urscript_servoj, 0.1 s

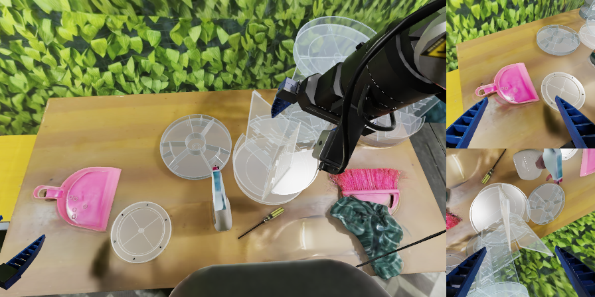R joints 39 -137 -79 -103 54 -77 -21, 385 -155 341, 22 24 -94, 31 90 30, 102. L joints 34 38 71 -130 -73 -82 -54, 242 407 213, 74 -34 -58, -41 -91 1, 102. Camera 128 5 754, 46 -3 -89, -6 -100 0
servoj([0.6839, -2.3959, -1.3858, -1.7949, 0.9364, -1.3410, -0.3610]) # right
rq_move(0) # right
servoj([0.6019, 0.6622, 1.2398, -2.2736, -1.2817, -1.4266, -0.9448]) # left
rq_move(0) # left

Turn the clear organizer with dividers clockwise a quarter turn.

servoj([0.7523, -2.5215, -1.3428, -1.7266, 0.9398, -1.3594, -0.3621]) # right
